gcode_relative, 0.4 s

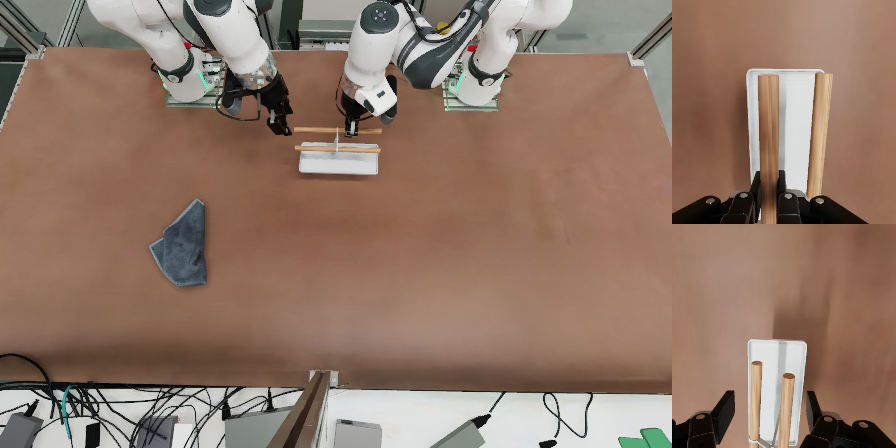R 341 -101 293, 0 21 -98, -100 0 0, 63. L 333 58 242, 2 -12 -99, 100 -5 2, 15. Camera 870 38 1043, -32 -1 -95, -1 100 -1

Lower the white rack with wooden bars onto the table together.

T1 G91 G1 X0.0 Y7.7 Z-28.1 A0.0 B0.0 C0.0 S63.7
T2 G91 G1 X0.0 Y-6.9 Z-0.6 A0.0 B0.0 C0.5 S0.0
